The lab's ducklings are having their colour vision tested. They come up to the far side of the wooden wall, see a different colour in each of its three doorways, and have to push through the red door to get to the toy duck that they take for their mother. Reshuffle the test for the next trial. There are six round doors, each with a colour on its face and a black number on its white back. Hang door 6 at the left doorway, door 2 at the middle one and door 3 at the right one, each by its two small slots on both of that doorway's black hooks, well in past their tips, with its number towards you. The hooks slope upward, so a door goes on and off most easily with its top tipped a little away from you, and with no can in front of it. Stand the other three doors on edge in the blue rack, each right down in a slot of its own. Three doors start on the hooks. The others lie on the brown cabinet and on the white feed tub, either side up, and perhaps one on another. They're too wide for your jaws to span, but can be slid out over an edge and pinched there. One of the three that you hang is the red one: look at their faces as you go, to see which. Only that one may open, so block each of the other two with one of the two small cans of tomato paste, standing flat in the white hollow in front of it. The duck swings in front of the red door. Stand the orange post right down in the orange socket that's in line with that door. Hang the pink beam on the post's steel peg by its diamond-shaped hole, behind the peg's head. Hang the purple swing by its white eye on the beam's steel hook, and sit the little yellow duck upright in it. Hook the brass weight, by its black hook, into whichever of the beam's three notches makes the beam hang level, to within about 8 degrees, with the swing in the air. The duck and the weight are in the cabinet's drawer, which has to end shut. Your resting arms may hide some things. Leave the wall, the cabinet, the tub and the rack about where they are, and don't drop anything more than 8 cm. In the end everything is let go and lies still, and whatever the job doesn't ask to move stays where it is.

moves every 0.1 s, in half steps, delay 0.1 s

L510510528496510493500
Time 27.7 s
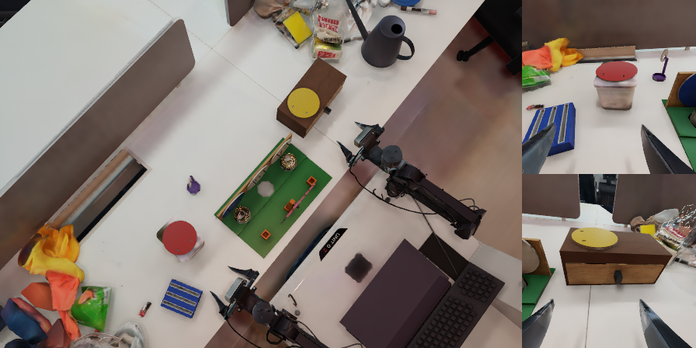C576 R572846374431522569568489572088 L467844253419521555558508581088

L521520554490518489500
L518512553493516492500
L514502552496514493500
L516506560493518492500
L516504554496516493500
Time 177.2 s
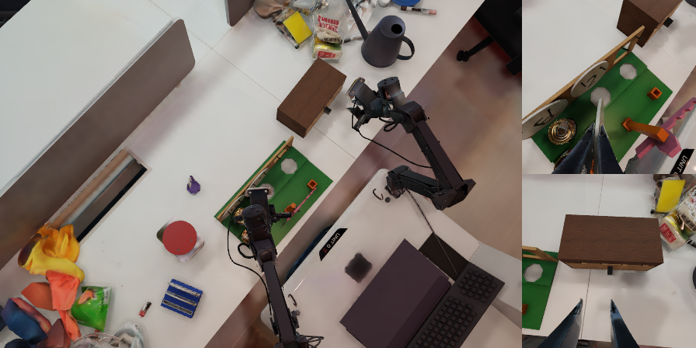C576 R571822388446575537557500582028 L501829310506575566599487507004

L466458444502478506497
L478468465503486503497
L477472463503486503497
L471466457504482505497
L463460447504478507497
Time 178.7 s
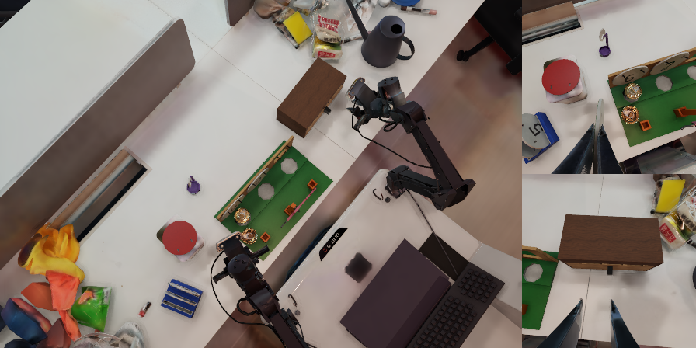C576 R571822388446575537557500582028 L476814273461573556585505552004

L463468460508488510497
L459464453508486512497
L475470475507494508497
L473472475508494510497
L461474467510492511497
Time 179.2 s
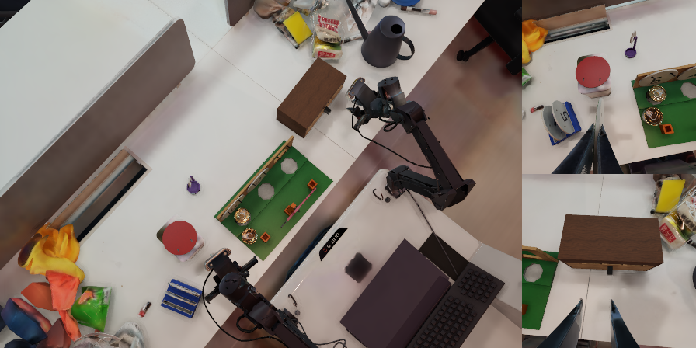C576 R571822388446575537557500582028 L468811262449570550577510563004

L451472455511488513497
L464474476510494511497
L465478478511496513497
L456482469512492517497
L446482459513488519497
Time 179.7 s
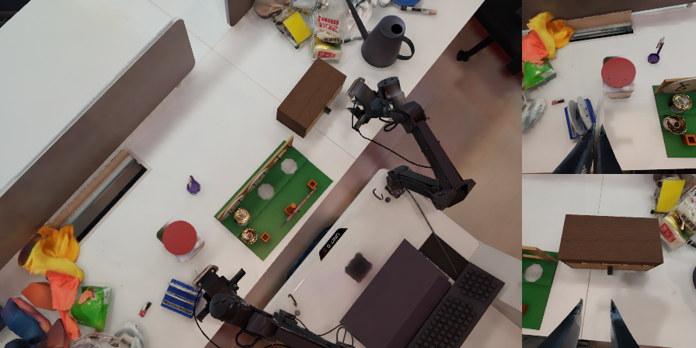C576 R571822388446575537557500582028 L459810251440566545567512573004

L459478478510494516497
L460486482511494515497
L451498474514492516497
L443504464517488518497
L458492481513496519497
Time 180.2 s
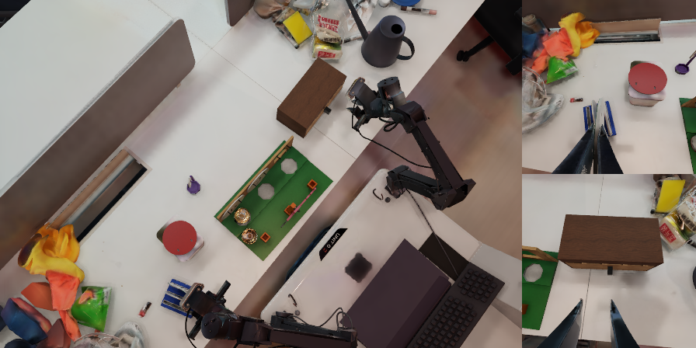C576 R571822388446575537557500582028 L448813240429560538555512583004

L460502488515496518497
L458516487517494518497
L451526479517492518497
L463504489515496518497
L467510496515498518497
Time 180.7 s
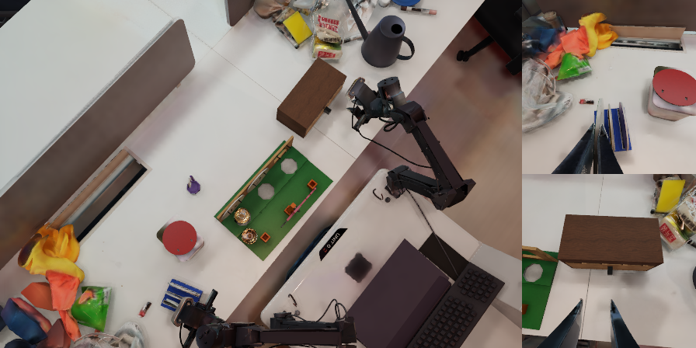C576 R571822388446575537557500582028 L440823233422552534544508589004

L468522500515498518497
L470530498515498514497
L472514499514498516497
L476504504512500517497
L481500506509502514497
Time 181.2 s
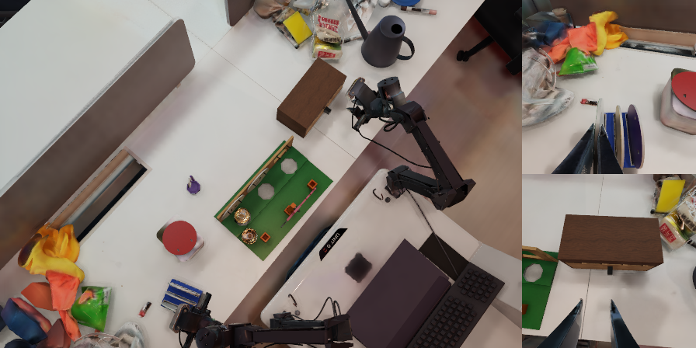C576 R571822388446575537557500582028 L435834230417546532538503593004

L483498506506504513497
L485494507506504513497
L488492508506504511497
L488488508506504511497
L488488508506504511497
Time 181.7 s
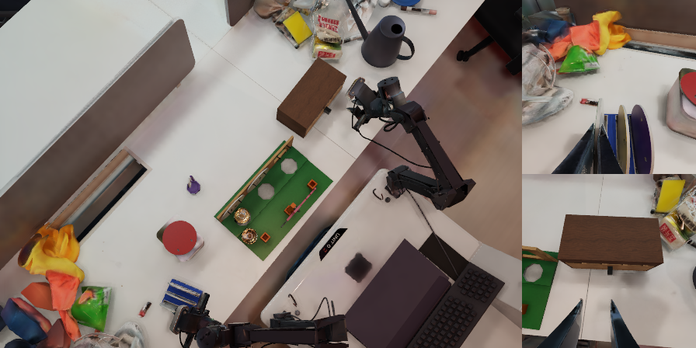C576 R571822388446575537557500582028 L433839229416543532536501593004

L488490508506504511497
L490490508506504511497
L490484508505504509497
L492480507503504508497
L494480506503504508497
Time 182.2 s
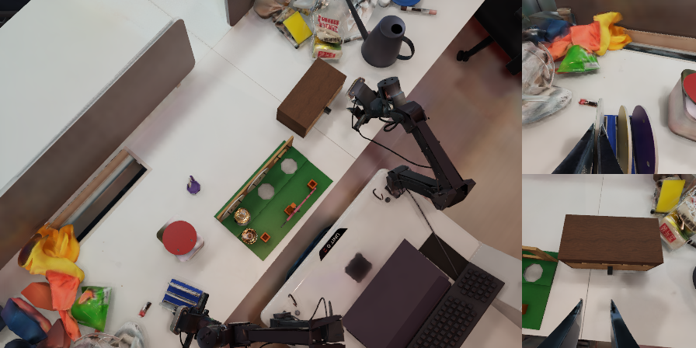C576 R571822388446575537557500582028 L432842229415541532535499594004

L494480506501504508497
L494480506501504508497
L494480506501504508497
L494482506502504506497
L496486506501504504497
L498490505
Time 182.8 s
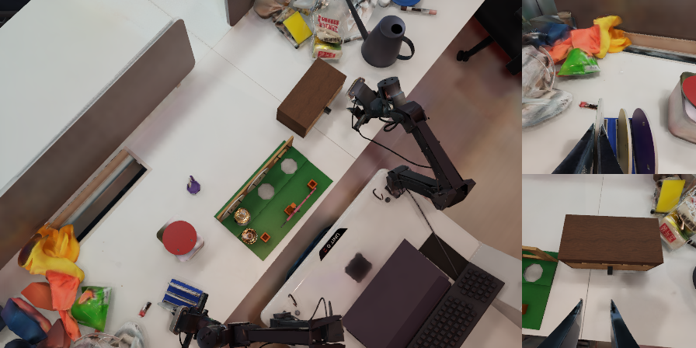C576 R571822388446575537557500582028 L432840230414539533536500593004

hold
hold
hold
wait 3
L502506506
L504512511
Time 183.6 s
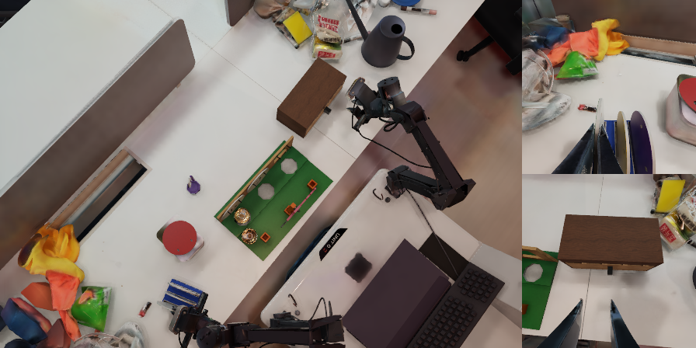C576 R571822388446575537557500582028 L431839230414538534537500593004

L503522508
L500530500
L499530498
L501532497
L505536496501496496497
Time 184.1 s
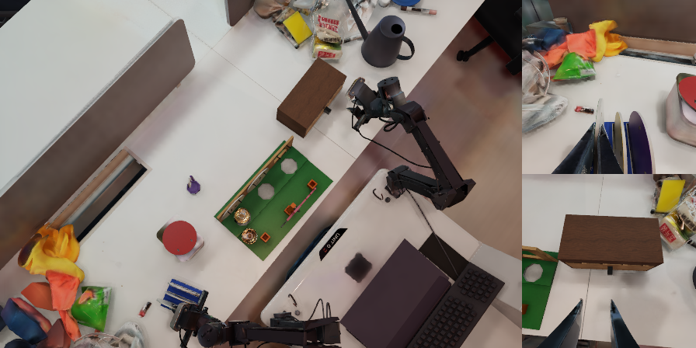C576 R571822388446575537557500582028 L431841232413535535538501593004

L509540497499496492497
L511544496498496488497
L512548498495496487497
L515554499494496487497
L517556501491496486497
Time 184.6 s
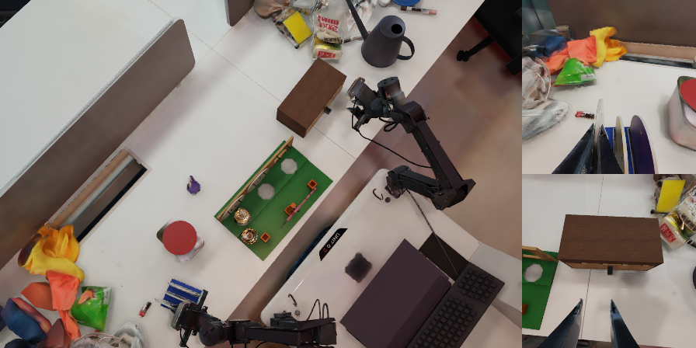C576 R571822388446575537557500582028 L430841233411530535538504592004

L516554497494496483497
L517552494495496480497
L517552494497496480497
L516556492497494480497
L516554492497494480497
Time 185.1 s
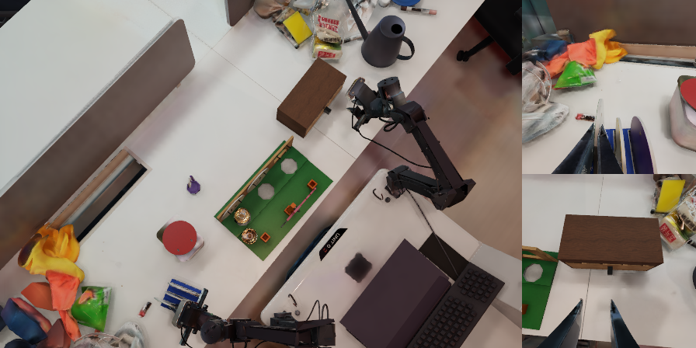C576 R571822388446575537557500582028 L430841233411529535538506592004

L516552492497496480497
L516554492497496478497
L517554494497496478497
L518536492500496477497
L518518490502496476497
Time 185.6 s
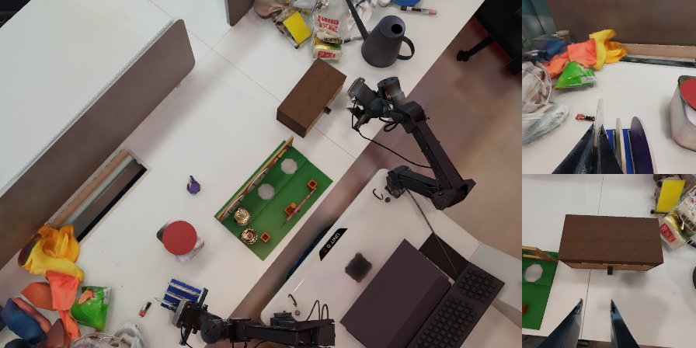C576 R571822388446575537557500582028 L430841233411530534538506592004

L516504490505496477497
L512488492505498484497
L507490496503500490497
L504500501
L504508501
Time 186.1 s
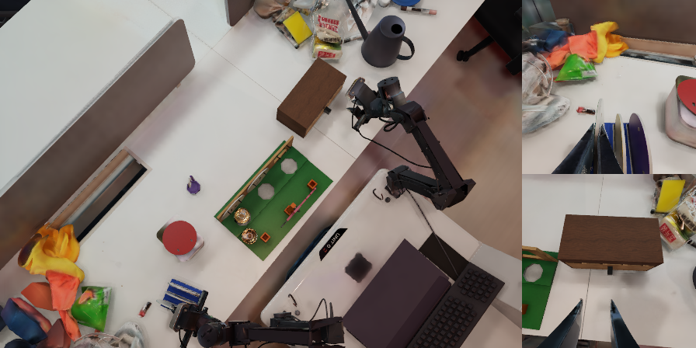C576 R571822388446575537557500582028 L431839232414537534537501593004

L504506501
L503506501
L503504501
L502504499
hold
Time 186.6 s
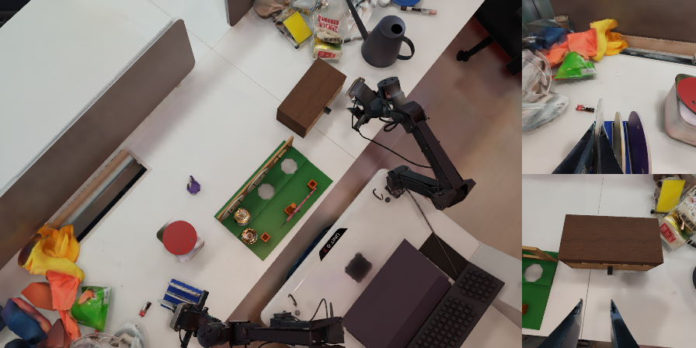C576 R571822388446575537557500582028 L432840232414538534537500593004

hold
hold
L502506499502498499497
L504510501
L502518499
L497520499
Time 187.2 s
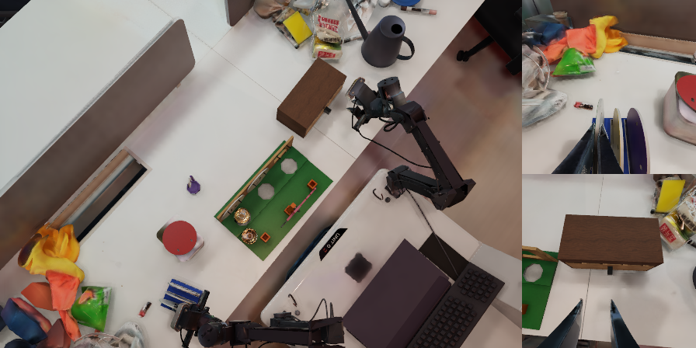C576 R571822388446575537557500582028 L432841232414539534537499593004

L499526496
L501534496
L504538494498498494497
L507544496497498491497
L510546492498498488497
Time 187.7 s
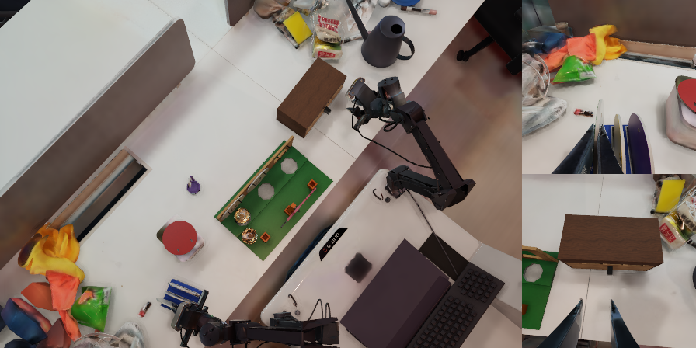C576 R571822388446575537557500582028 L431841233412532536538501593004

L511550494494496487497
L514556497492494488497
L515558495489494487497
L515556493492494482497
L515558489493494479497
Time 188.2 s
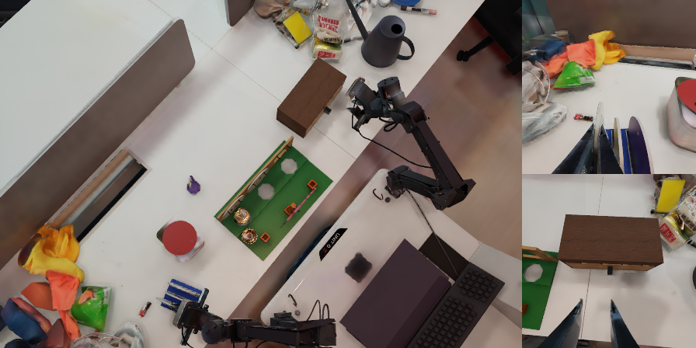C576 R571822388446575537557500582028 L430841234411528536538505592004

L515558489495494479497
L515558489495494479497
L515558489495494479497
L517558488495494479497
L517558488495494479497
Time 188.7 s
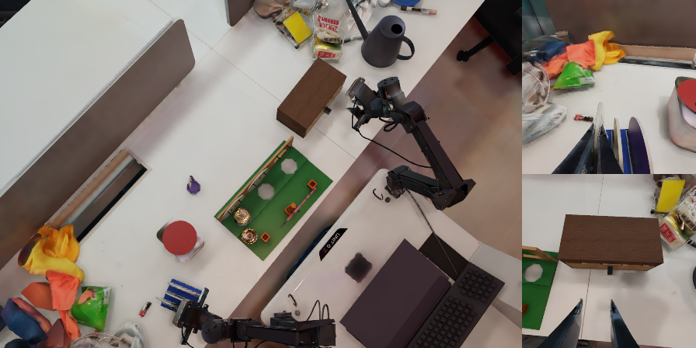C576 R571822388446575537557500582028 L430841234411528536539506592004

L517558488495494479497
L517540488499494477497
L516522486500494475497
L514508487502494476497
L511492490504496482497
L506494494502498489497
L504498499
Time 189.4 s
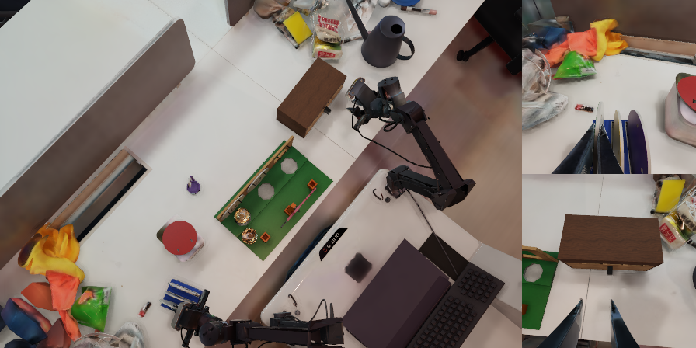C576 R571822388446575537557500582028 L432840232414537534536500593004

hold
hold
hold
hold
L493498498
L487498498498502501497
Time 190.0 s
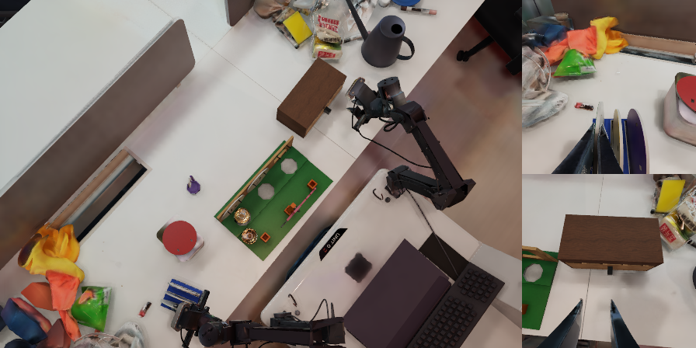C576 R571822388446575537557500582028 L432840232414539534536499593004

L489508498
L494516500
L498524501
L502530499
L504534499
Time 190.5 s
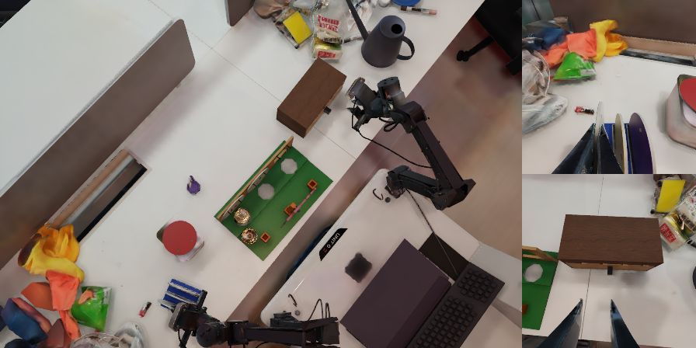C576 R571822388446575537557500582028 L430841232413535535538501593004

L506540498499496492497
L509544497499496490497
L512546498496496489497
L513552500492496488497
L515556499491496486497
